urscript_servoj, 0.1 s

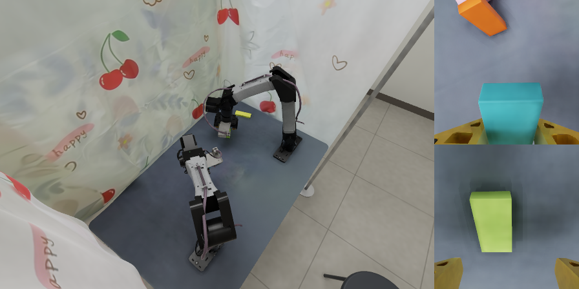R joints 28 106 74 -56 12 -94, 318 -180 53, 13 -16 -98, 85 53 2, 66. L joints -34 73 52 -48 13 77, 213 125 116, 17 -37 -91, -89 34 -31, 29. Camera -150 456 919, 39 -47 -79, -77 -64 0
servoj([0.4843, 1.8458, 1.2836, -0.9697, 0.2146, -1.6397]) # right
rq_move(77) # right
servoj([-0.5947, 1.2766, 0.9048, -0.8332, 0.2217, 1.3522]) # left
rq_move(176) # left

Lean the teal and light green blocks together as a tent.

servoj([0.4808, 1.8647, 1.2101, -0.9091, 0.2126, -1.6522]) # right
rq_move(75) # right
rq_move(195) # left
